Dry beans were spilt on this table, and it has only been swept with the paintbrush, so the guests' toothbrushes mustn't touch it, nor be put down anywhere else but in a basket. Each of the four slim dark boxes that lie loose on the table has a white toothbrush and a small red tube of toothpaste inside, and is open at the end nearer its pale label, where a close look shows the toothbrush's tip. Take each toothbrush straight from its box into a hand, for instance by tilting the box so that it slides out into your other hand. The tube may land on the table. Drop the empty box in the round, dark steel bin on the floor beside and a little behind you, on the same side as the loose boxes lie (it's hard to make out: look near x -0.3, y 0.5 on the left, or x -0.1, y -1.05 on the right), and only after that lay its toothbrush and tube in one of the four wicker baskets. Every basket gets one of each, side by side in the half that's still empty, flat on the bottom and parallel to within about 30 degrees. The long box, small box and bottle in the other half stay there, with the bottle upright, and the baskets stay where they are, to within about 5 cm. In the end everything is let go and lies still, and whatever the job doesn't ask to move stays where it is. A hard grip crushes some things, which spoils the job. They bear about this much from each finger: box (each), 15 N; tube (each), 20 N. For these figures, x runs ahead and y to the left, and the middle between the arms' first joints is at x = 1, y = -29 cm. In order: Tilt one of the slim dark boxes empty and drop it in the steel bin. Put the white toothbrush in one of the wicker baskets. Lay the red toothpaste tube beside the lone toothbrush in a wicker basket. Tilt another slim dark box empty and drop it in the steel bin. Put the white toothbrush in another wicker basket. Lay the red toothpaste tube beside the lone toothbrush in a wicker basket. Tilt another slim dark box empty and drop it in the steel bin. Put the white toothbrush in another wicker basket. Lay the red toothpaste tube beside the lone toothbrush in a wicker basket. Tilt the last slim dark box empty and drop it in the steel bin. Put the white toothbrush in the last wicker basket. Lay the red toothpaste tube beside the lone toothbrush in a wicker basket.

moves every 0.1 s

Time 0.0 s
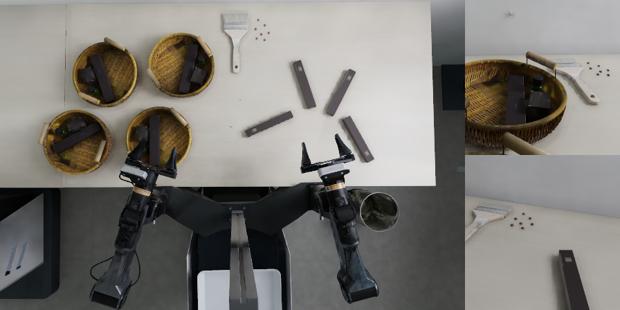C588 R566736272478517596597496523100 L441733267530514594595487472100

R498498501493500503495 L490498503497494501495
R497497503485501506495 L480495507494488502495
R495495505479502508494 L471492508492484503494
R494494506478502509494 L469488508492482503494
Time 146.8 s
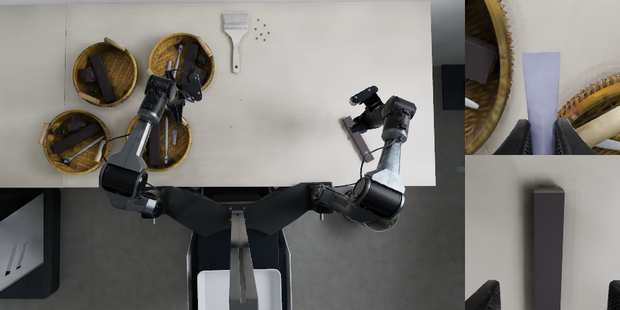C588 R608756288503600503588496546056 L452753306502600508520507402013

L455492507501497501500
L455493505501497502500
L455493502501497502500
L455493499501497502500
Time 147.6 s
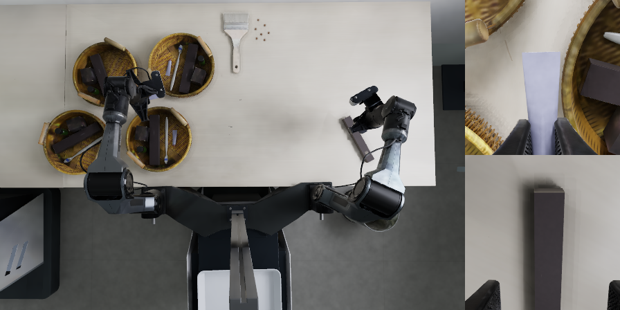C588 R608756288503600503588496546056 L424751307499600510528509404013

L456494491500497502500
L457494488500497502500
L458494486500497502500
L458494484500497502500
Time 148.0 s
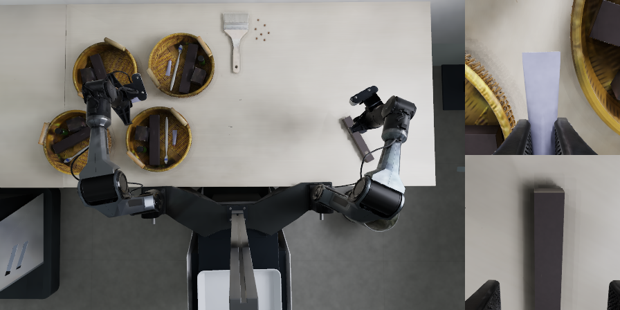C588 R608756288503600503588496546056 L410750303497599510531510406013

L458494483500497502500
L459494481500497502500
L459494479500497502500
L461495477499497501500
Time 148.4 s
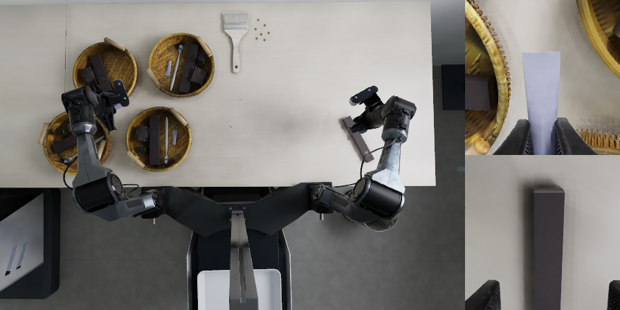C588 R608756288503600503588496546056 L397749298496599510535511407013

L462495476499497501500
L463495474499497502500
L465495472499497502500
L466496470499497502500
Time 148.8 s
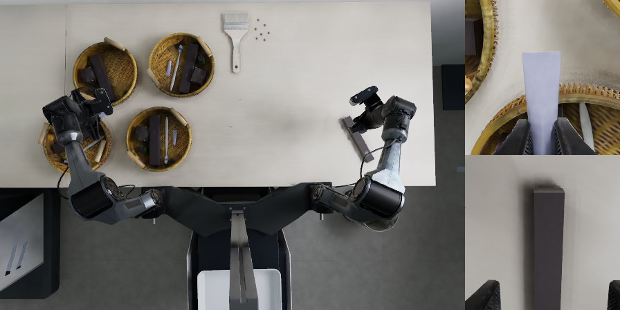C588 R608756288503600503588496546056 L385749290494599509539511409013

L467496468499497501500
L468496467499497501500
L469495466499497501500
L481496476
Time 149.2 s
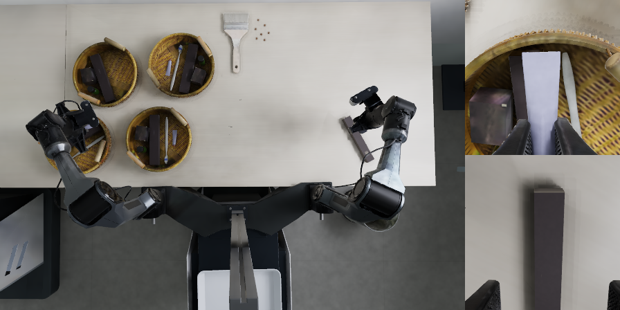C588 R608756288503600503588496546056 L374748280493599509542511410013

L484496478499498501500
L486497478499498501500
L486497477498498501500
L489497482
